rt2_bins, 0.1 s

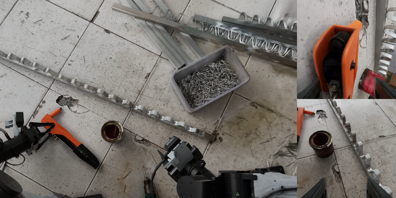R 145 -17 201, 67 50 -55, 61 -79 2, 45. L 270 363 38, 38 -74 -56, 33 -45 83, 58. Camera 109 42 1049, 21 -3 -98, -15 -99 0

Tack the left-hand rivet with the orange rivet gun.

0 128 128 128 128 128 128 139 124 133 129 128 128 128 103
